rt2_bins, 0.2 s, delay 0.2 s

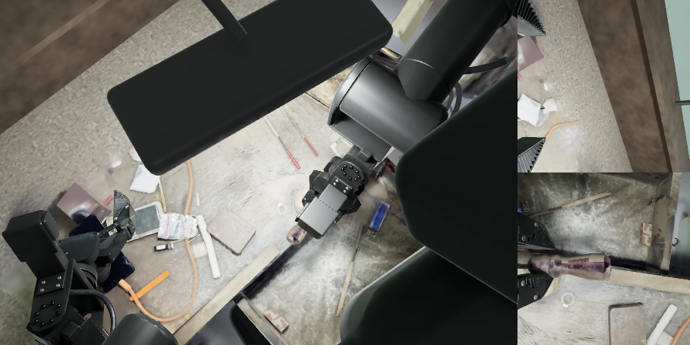R 182 -4 87, -9 23 -97, 94 34 0, 29. L 377 329 247, 79 -22 -57, -27 -96 -1, 108. Camera 114 169 906, 23 -14 -96, -53 -85 0

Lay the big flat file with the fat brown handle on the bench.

0 146 136 121 125 124 156 255 128 128 128 128 128 128 0
